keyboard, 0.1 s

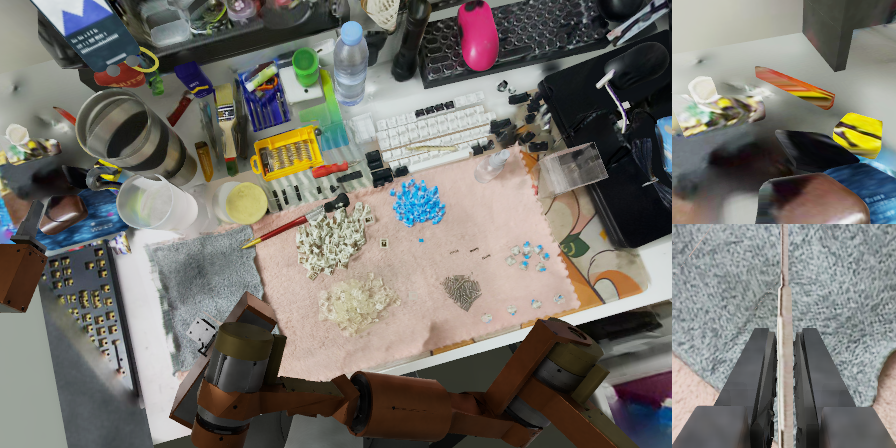R -183 624 -78, -27 95 17, 56 1 83, 4. L -506 565 105, 1 36 93, 100 3 -2, 84. Camera 694, -2 99 14, 100 2 0

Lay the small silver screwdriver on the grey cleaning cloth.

R> a6 f9 w2 x4 L> x1
